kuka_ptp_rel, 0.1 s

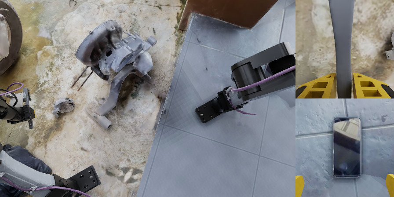R joints -106 73 54 -55 -19 -49, -17 -604 304, 25 -34 -91, -80 -59 1, 92. L joints 13 129 74 -30 2 28, 388 426 94, 9 0 -100, -26 -97 -2, 15. Camera 1 2 976, 21 -11 -97, -48 -88 0

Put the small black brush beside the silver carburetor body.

R: PTP_REL {A1 -0.16, A2 0.21, A3 -0.09, A4 0.20, A5 -0.07, A6 -0.05}
R: GRIP(93.0)
L: PTP_REL {A1 0.02, A2 0.08, A3 0.16, A4 -0.18, A5 0.05, A6 -0.03}
L: GRIP(0.0)
